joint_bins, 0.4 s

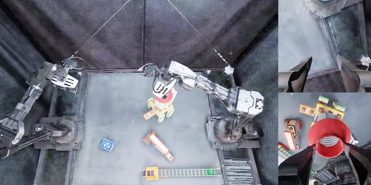R joints -21 10 -27 1 105 16, 140 -90 297, 0 1 -100, 80 -60 -1, 50. L joints 69 -29 27 0 91 -2, 187 400 235, 0 0 -100, 34 94 0, 55. Camera -188 18 1056, 40 2 -92, 0 -100 -2

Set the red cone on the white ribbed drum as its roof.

129 128 130 127 126 128 42 128 128 128 128 128 128 238
